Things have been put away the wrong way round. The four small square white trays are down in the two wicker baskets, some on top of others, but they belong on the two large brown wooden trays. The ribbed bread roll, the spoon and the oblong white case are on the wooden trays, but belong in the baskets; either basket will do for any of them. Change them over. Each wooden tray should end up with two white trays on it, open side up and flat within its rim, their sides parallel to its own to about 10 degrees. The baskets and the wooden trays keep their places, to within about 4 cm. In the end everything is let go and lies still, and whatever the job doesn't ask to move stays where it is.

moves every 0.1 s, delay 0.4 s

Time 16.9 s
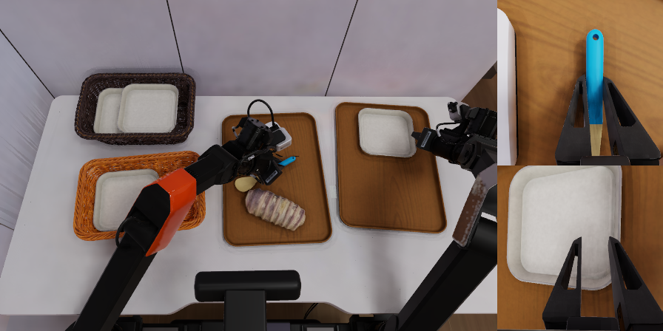C564 R612700373477569569593537494020 L526711356562574528549493413013

R477494492500500501500 L495462501505499495490
R475494492 L495461501505499495490
R472493492500498501506 L488462502505498495490
R468493490500498501506 L481465501504497495490
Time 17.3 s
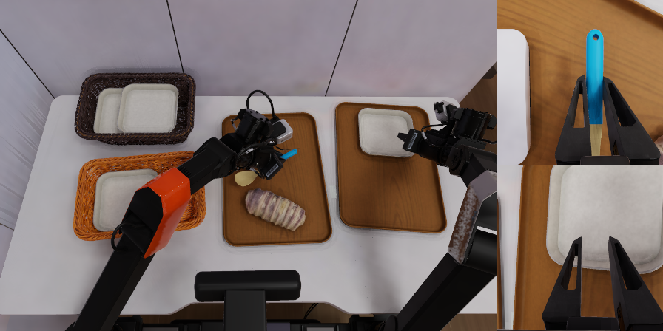C564 R601695369474568569592539496020 L526702357563572530549494413013

R462493489500498502500 L474469501503496496490
R463492489 L471471502503495496490
R463492490500498501500 L469475501502495497490
R463492490 L468478500501495497490
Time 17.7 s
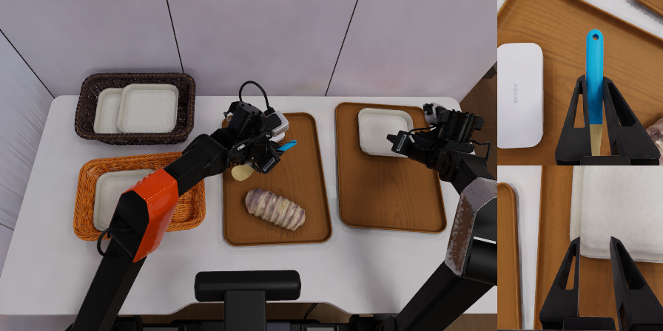C564 R591693366472568568591541497024 L523691357566567535550496413013

R463493490501498501500 L468481501500495497490
R463494489 L467482501500495498490
R463495489500498501500 L467484501500495498490
R463494490500498502500 L467486501500495498490
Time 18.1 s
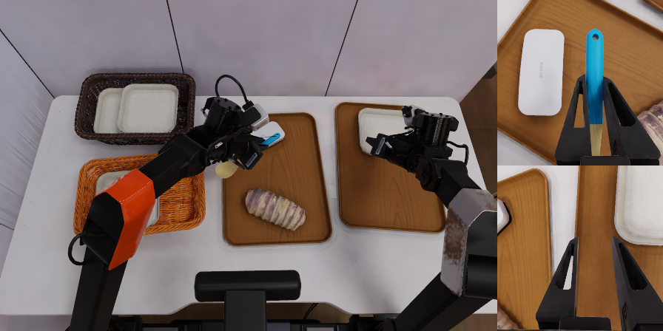C564 R577690363470567568590543498026 L512684357565565539555495416013

R464494491 L466487501500495498490
R463495490500498501500 L466488501500495498490
R462496490500497501500 L466488501500494498490
R463495490500497501500 L467489501500494499490
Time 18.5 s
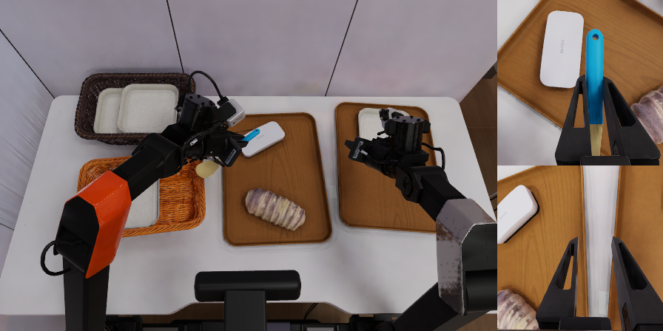C564 R563688359468566568590544499026 L500681357564565542560493420013

R464495490500498502500 L467490501500495499490
R463494491 L467490501500495498490
R463495491500498501500 L466492500499495499490
R462495492 L466493500499495499490
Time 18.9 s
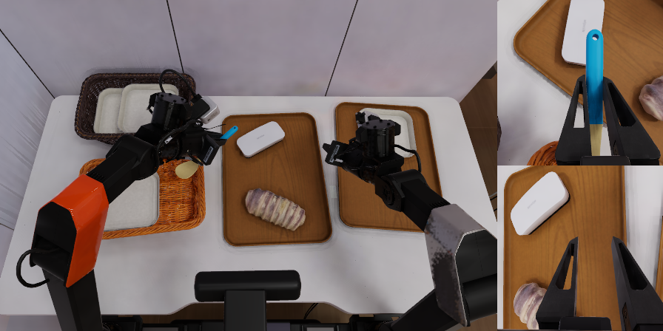C564 R549686355465565567589546501026 L488679358562565545565490425013

R463497492500498501500 L466493501499495499490
R463499491 L466494501499495499490
R463499491499498501500 L466494501499494499490
R462499492 L466494500499494499490
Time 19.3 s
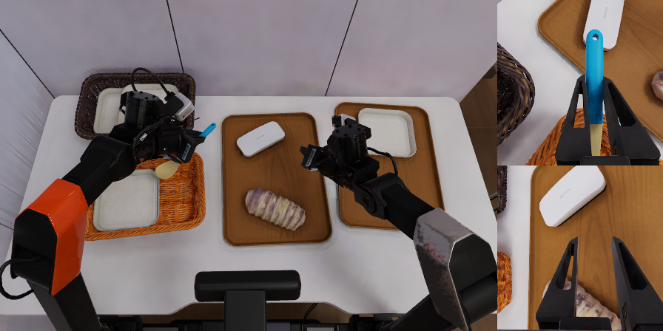C564 R535683352463564567587548503026 L475678358560565547570487429013

R463499492500498501500 L467494500499495499490
R462501492 L466494500499495499490
R462501492499498501500 L466495501499495499490
R462501491 L466495501500495499490
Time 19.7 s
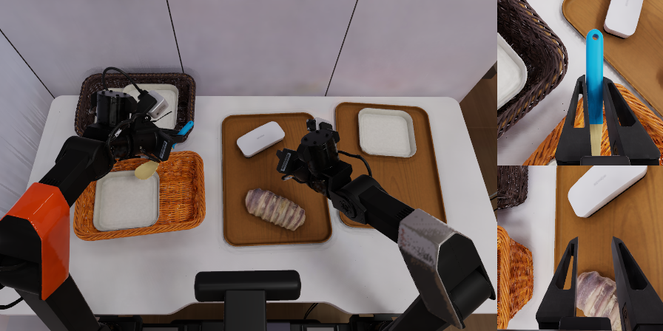C564 R521681348460563567586550504026 L463677358557565549574484435013

R463502492500498501500 L467496501499495499490
R462503491 L467495501499494499490
R462504492499499501500 L467495501499494499490
R461504491 L466496501499495499490
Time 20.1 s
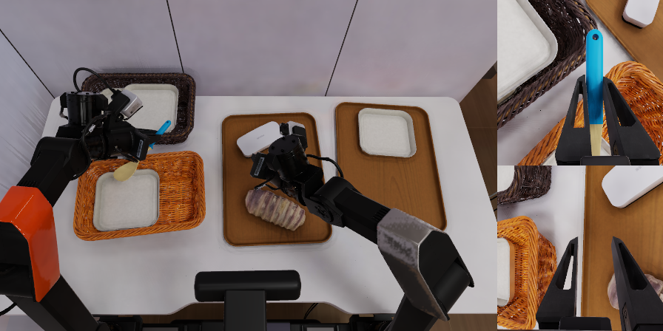C564 R506679345457562566585552506026 L450676358555566551578482440013

R462506492499498500500 L466496502499495499490
R462507491 L466497503499494499490
R463508492499498500500 L467499503499495499490
R461509491 L467500502498495499490
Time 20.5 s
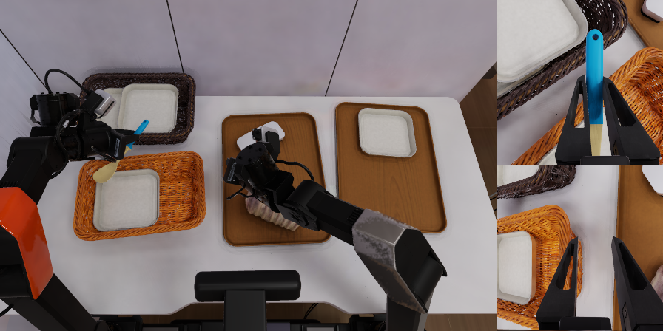C564 R492679342455561566584554507026 L438676358553566553581479445013

R462510492500499500500 L466500502498494499490
R461512491499499500500 L465500503498494499490
R464513491499498500500 L467500503498495499490
R477510495 L479501502499497499490
